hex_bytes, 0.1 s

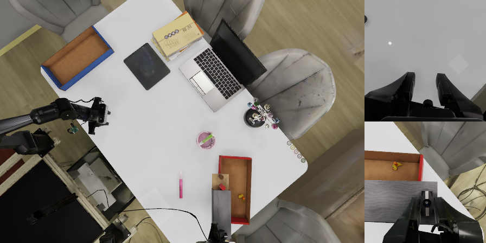R 161 909 -394, 51 86 4, 3 3 -100, 19. L -347 975 100, 39 92 -6, -15 0 -99, 32. Camera 1063, 0 100 9, 100 0 0

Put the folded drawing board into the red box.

80B7FD808800800800FFF800800800800800800A36
